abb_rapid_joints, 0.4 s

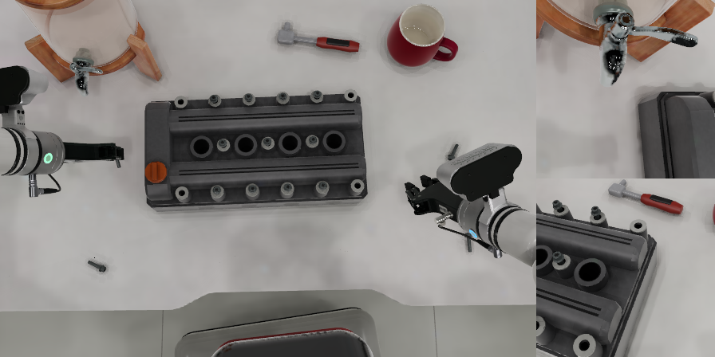R joints -10 97 -102 -116 -138 -67 179, 299 -242 96, 44 24 -86, 33 -94 -10, 22. L joints -32 -86 99 68 107 77 -185, 393 231 118, 16 -38 -91, -11 -92 37, 12. Camera 160 12 972, 20 -2 -98, -10 -99 0
T_ROB_R: MoveAbsJ [-9.8,97.1,-101.8,-116.4,-138.4,-66.6,178.9], vmax, fine, tool0;
T_ROB_R: g_MoveTo 21.8;
T_ROB_L: MoveAbsJ [-31.9,-86.0,99.4,67.8,106.6,77.4,-184.6], vmax, fine, tool0;
T_ROB_L: g_MoveTo 11.7;

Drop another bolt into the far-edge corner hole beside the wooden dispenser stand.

T_ROB_R: MoveAbsJ [-10.8,94.1,-99.9,-116.3,-136.0,-73.8,181.3], vmax, fine, tool0;
T_ROB_R: g_MoveTo 22.7;
T_ROB_L: MoveAbsJ [-31.2,-88.9,98.1,68.8,106.4,71.1,-177.9], vmax, fine, tool0;
T_ROB_L: g_MoveTo 0.0;
